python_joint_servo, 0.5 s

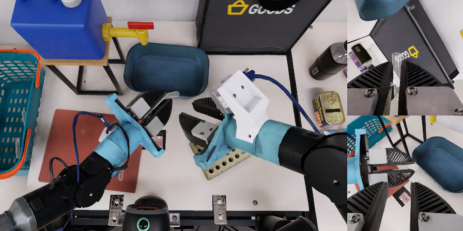R joints 25 62 -59 34 49 -27, 243 -60 411, 42 67 -61, 71 -66 -23, 29. L joints -55 77 -34 -37 -27 -116, 298 0 341, 78 -57 -26, 60 57 55, 9. Camera 112 -23 849, 28 0 -96, 0 -100 0
right.servo_j([0.431, 1.086, -1.023, 0.590, 0.849, -0.470])
right.gripper.move(0.029)
left.servo_j([-0.959, 1.343, -0.588, -0.643, -0.478, -2.024])
left.gripper.move(0.009)

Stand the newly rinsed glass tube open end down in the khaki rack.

right.servo_j([0.447, 1.108, -1.014, 0.607, 0.818, -0.488])
right.gripper.move(0.030)
left.servo_j([-0.978, 1.229, -0.521, -0.494, -0.419, -2.026])
left.gripper.move(0.000)
